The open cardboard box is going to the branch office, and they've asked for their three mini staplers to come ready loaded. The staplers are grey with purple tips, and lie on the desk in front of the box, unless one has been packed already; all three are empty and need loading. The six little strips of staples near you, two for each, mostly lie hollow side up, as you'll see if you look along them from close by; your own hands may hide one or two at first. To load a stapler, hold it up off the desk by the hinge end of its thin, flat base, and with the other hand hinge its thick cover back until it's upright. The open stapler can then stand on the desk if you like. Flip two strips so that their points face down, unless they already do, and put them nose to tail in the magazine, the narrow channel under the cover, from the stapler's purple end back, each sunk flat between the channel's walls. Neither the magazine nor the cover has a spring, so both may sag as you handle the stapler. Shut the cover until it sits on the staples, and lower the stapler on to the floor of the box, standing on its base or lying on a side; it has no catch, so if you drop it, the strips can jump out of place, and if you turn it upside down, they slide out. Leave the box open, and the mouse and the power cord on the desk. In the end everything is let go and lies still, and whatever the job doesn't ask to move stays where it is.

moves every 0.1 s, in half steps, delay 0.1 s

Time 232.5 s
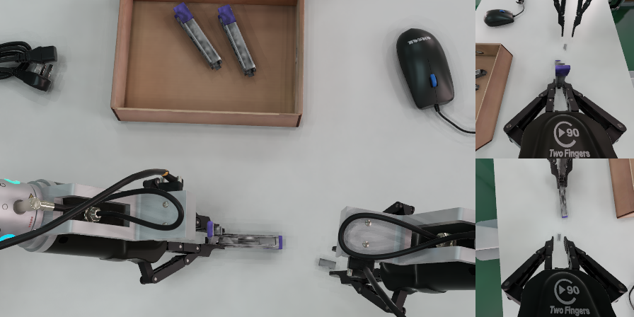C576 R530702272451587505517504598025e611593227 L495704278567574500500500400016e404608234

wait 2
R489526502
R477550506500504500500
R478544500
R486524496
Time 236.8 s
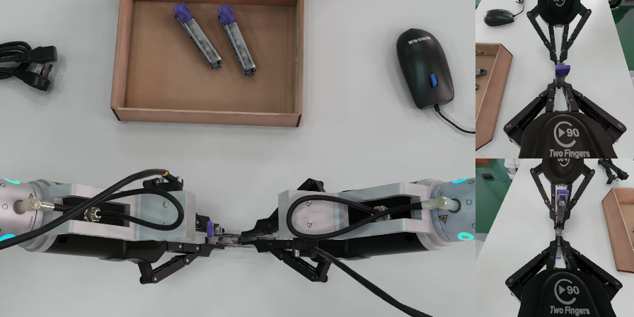C576 R502703279427568500500500600007e597611234 L494704278567574500500500400016e404608234

R498500499
hold
hold
hold
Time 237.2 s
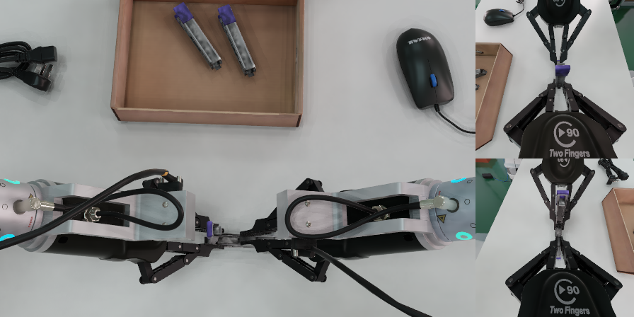C576 R502703279427568500500500600007e596611234 L494704278567574500500500400016e404608234

hold
R502500501500500500507
R500500500500500500507
R500500500500500500505
hold
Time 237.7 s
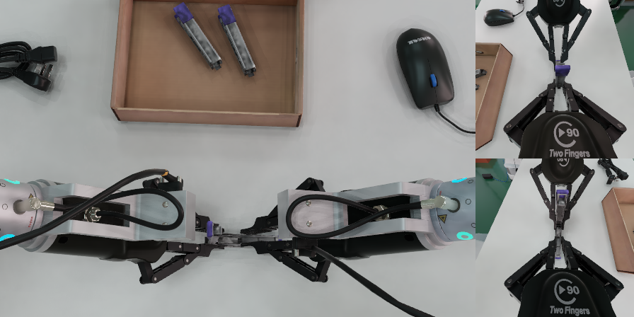C576 R502703279426568500500500600013e596611234 L495704278567574500500500400016e404608234

hold
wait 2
R512492500
R524482499
R562488500502502494516
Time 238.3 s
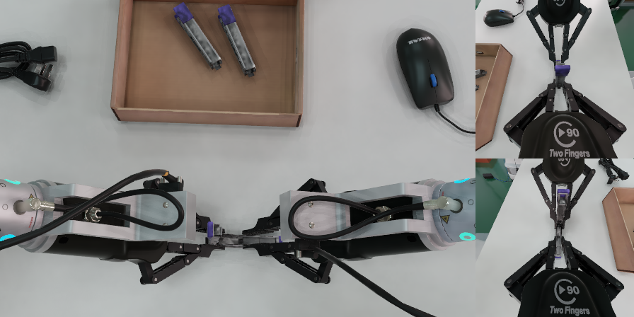C576 R503703279427568500500500600013e597611233 L495704278567574500500500400016e404608234

R593498501500502488516
R568506502501502491511
R522502503
hold
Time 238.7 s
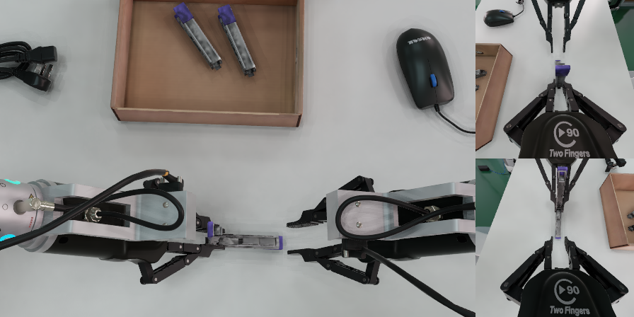C576 R516702279430572501501499600029e602607231 L495704278567574500500500400016e404608234

hold
hold
R472472503499500504509
R444446501499500509509
R428432503501498510506
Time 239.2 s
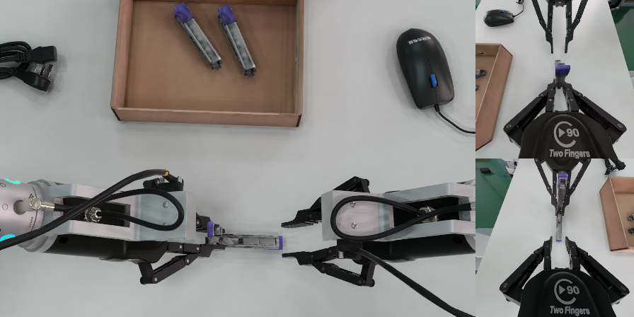C576 R513699278429570501501500600034e602606231 L495704278567574500500500400016e404608234

R427432505501498510500
R429432506503498509500
R428432503502500511500
R447456504503500507500
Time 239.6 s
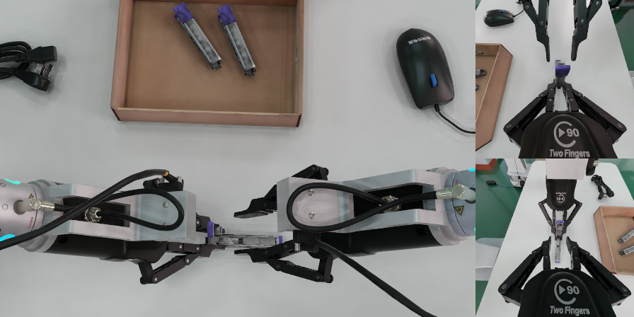C576 R498686279424565500501501600038e601603233 L495704278567574500500500400016e404608234

R465484503
R483498501
R491500499
R497500501500498500477
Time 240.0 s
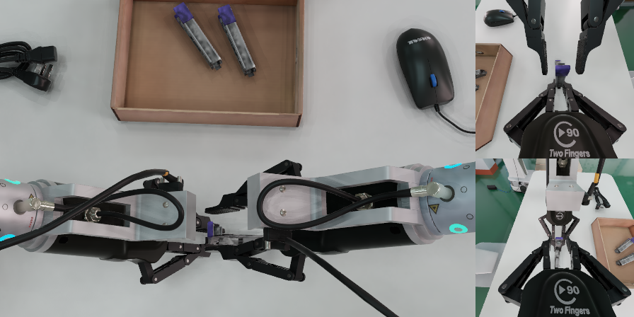C576 R492682279423564501501500600038e600603234 L495704278567574500500500400016e404608234

R497500501500498500477
R496498499500500500485
R496496499
hold
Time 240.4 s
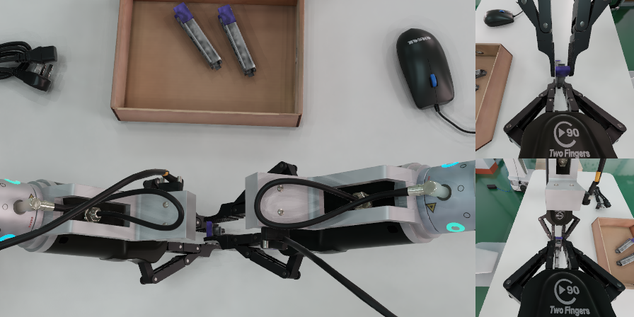C576 R492683279423564501501500600017e600603235 L495704278567574500500500400016e404608234

hold
hold
R506498499
R513498499
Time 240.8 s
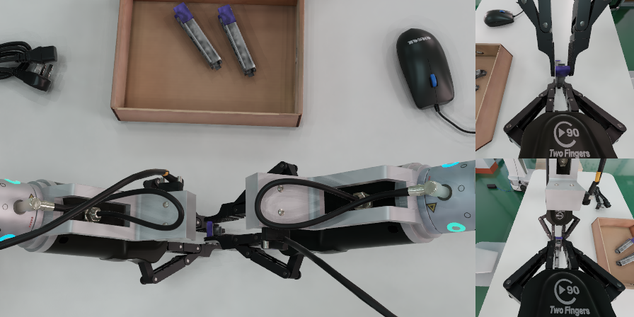C576 R492683279423564501500499600017e600603235 L495704278567574500500500400016e404608234

R527502499
R539506499
R546516499
R550524500
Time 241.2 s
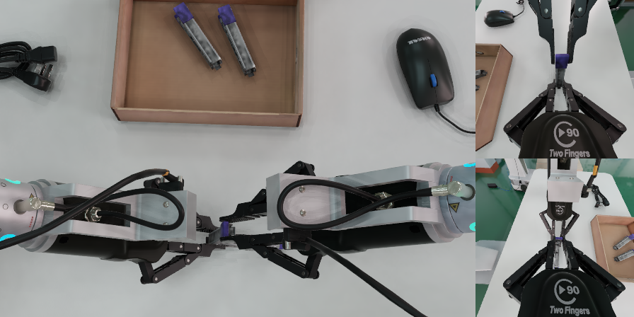C576 R497683279423564501500499600017e602603233 L495704278567574500500500400016e404608234

R549534499
R546540499
R540546498
R535548497
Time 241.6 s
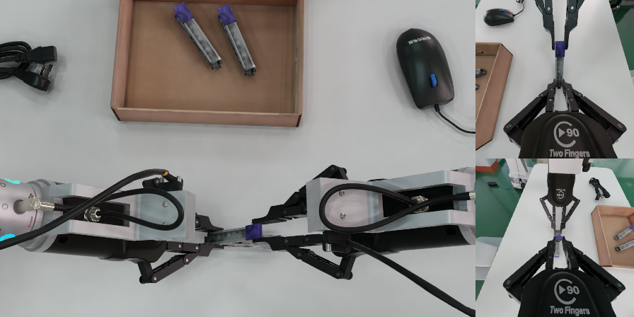C576 R506688279423564501500498600017e603606231 L494704278567574501500500400016e404608234

R526550498
R518550498
R509548497
R502546497
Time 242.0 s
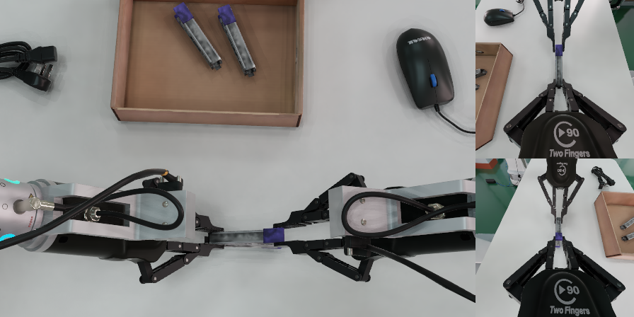C576 R512698279423564501500499600017e600610231 L494704278567574501500500400016e404608234

R498540496
R493534496
R492524497
R492518497
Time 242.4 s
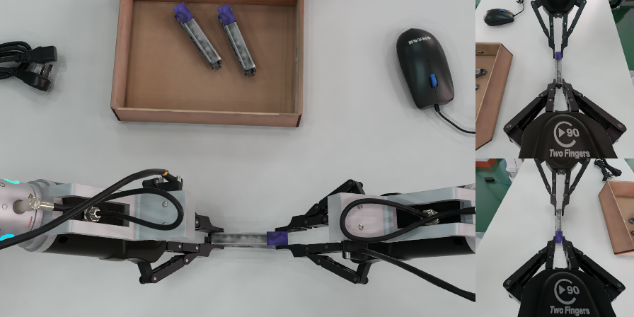C576 R512705279423564501500499600017e596614232 L494704278567574500500500400016e404608234

R494508498497500501515
R494502498497500501515
R497502498500500500510
hold
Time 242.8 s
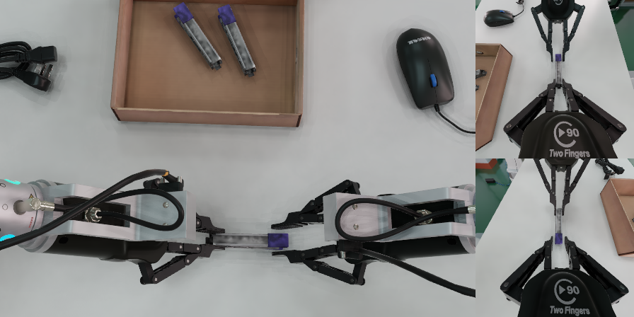C576 R511706279423564500500500600030e594615233 L495704277567574500500500400016e404608234

R506506499
R504504501
hold
hold
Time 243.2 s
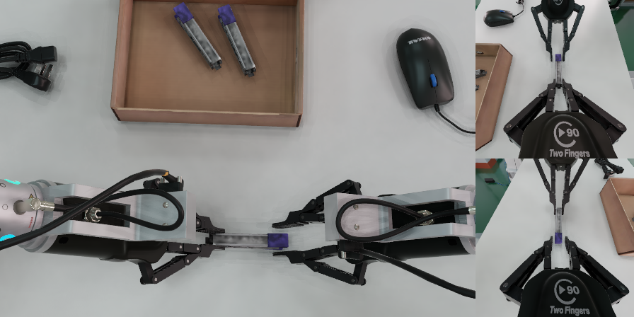C576 R512707279423564501501500600031e595615233 L495704277567574500500500400016e404608234

hold
hold
hold
R532478499
R565454500
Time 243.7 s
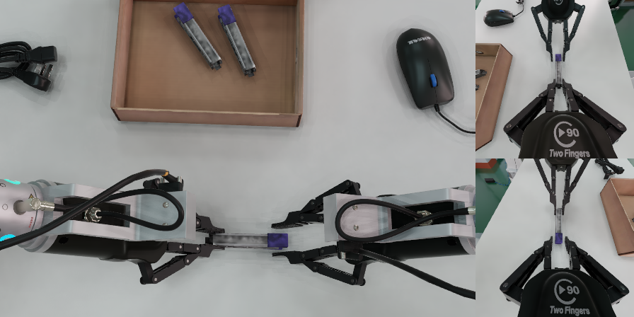C576 R512706279423564500500500600031e595615233 L495704278567574500500500400016e404608234

R553466506 L494488501
R520486506 L492476502
R500496500 L486452524498484506490
L482434546494470513490
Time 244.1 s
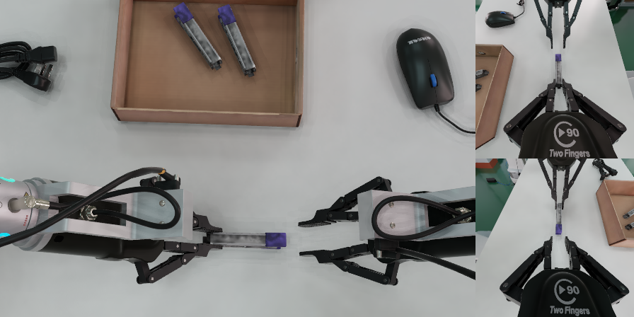C576 R519701279423564500500500600031e598612233 L494701278567575501503499400016e403605234

L475428570495462516490
L473432578496458517490
L475436577498456518490
L474440579499452516490
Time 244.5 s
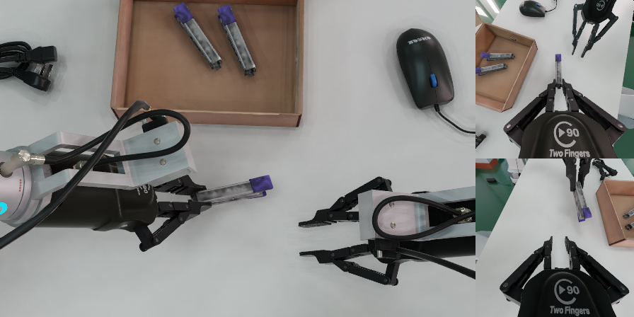C576 R519701279423564500501500600031e598612233 L490689289556582513534492406016e401592236

L478446584500450514490
L477452586501448513490
L479462587504446512490
L478470588505444511490
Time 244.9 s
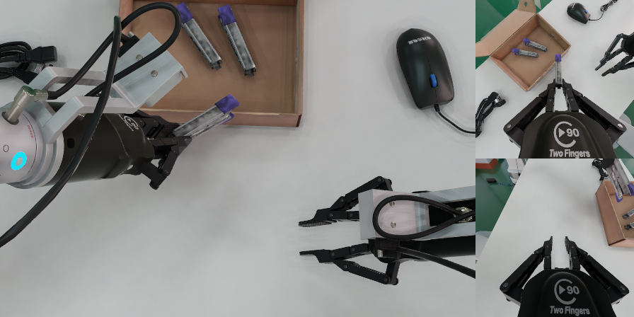C576 R519701279423564500501500600031e598611233 L484680306538587530571494429016e406578240

L479482587506444509490
L479492587509444508490
L478506584513444506490e578512537
L481516583514444504490e584532536
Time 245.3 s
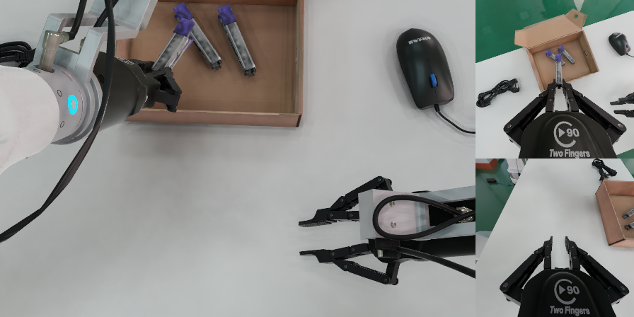C576 R519701279423564500501500600031e598611233 L478677324516587547595499469016e420573247

L481540572513448502490
L486552565514452500490
L495538533508476503490
L508516503e519524503
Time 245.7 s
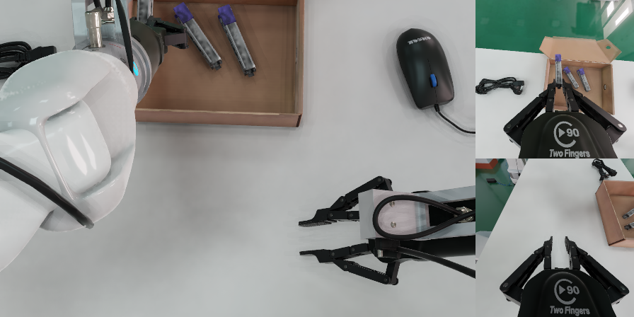C576 R519701279423564501501500600031e598611233 L474683339496582558600500507016e434580252

L504502498e500512500
L494502498
L494502498
L496502499
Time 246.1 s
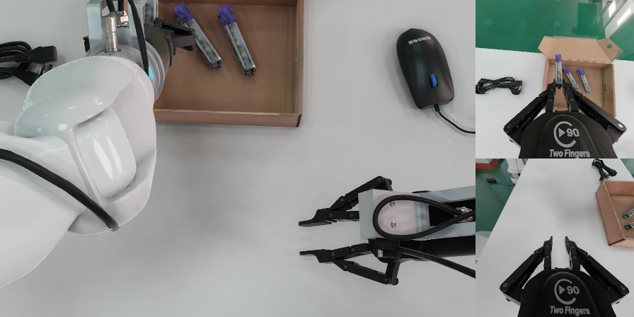C576 R519701279423564501501500600031e598611233 L475684340496581558600501507016e437583253

hold
hold
L497520501
L497542501
L494554498
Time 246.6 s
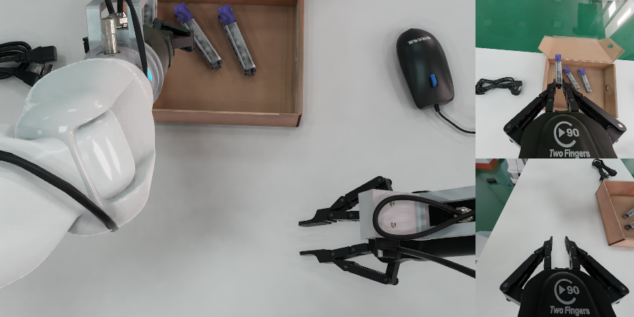C576 R519701279423564501501500600031e598611233 L475686340495581558600501507016e437585253

L497554498e497562493
L498554499e497568491
L493560493
L493544493497500501508
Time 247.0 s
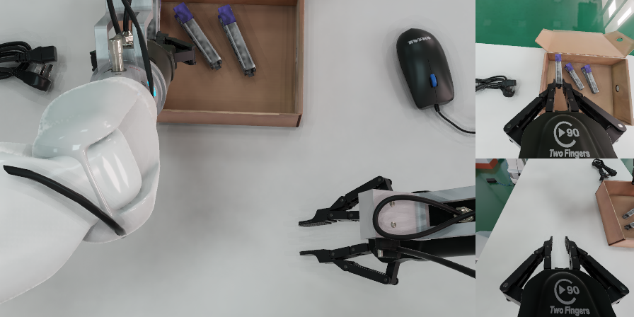C576 R519701279423564501501500600031e598611233 L474696340496581558600501507016e437595252

L500524500
L501518498e498532492
L504522491e498540489
L501530484
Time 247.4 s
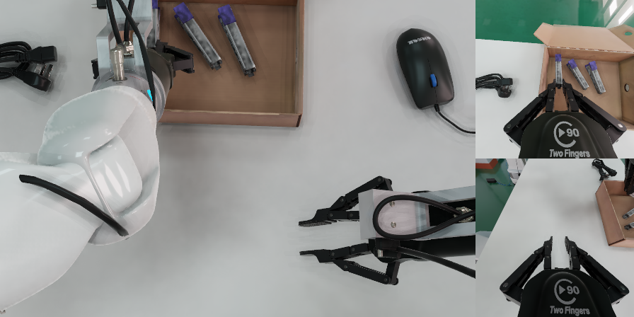C576 R519701279423564501501500600031e598611233 L474701340496581558600501506016e437600250

L497530486
L498528489
L500526488
L501522491e499536487
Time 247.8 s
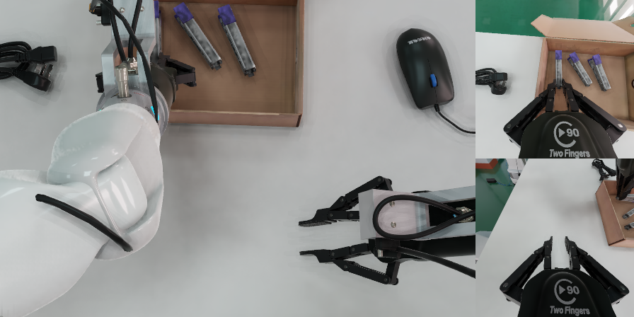C576 R519701279423564501501500600031e598611233 L474706338496582558600501507016e437605249

L502520494e502536487
L498516492498498499514
L499508494498500499509
L501502498500500500505
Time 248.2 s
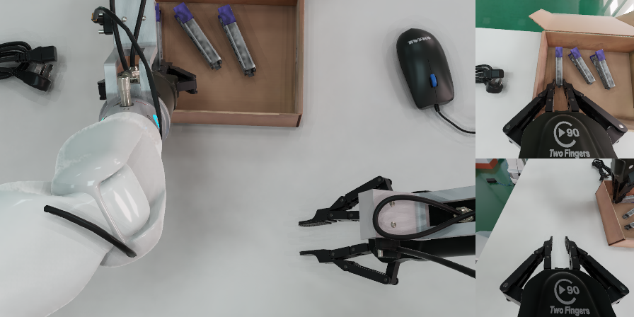C576 R519701279423564501501500600031e598611233 L474709337496582558600501507022e437610247

hold
hold
hold
hold
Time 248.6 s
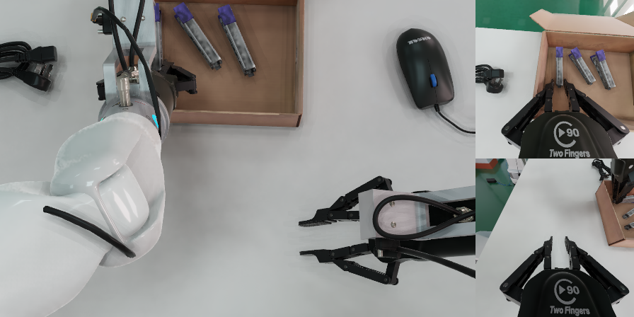C576 R519701279423564501501500600031e598611232 L474709337496582558600501507026e436609248

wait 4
R500470500 L499478494
R500440500 L499456490
R507458504 L496442495
R509492504 L493440496
R506504499 L494448472494496501500e497484505
